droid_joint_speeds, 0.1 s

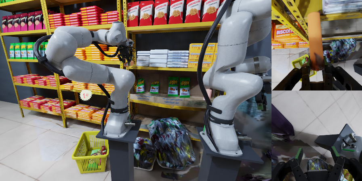R joints -49 -14 0 -157 -26 120 104, 131 -578 682, -50 -1 -87, -64 68 36, 82. L joints -35 -75 33 -158 42 113 -17, 351 354 928, 47 -2 -88, -10 -99 -3, 38. Camera -731 19 1032, 93 22 -29, 23 -97 -1

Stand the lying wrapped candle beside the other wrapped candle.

[0.00, 0.00, 0.00, 0.00, 0.00, 0.00, 0.00, 0.09, -0.24, 0.12, -0.18, 0.03, 0.03, -0.14, 0.32, 0.72]
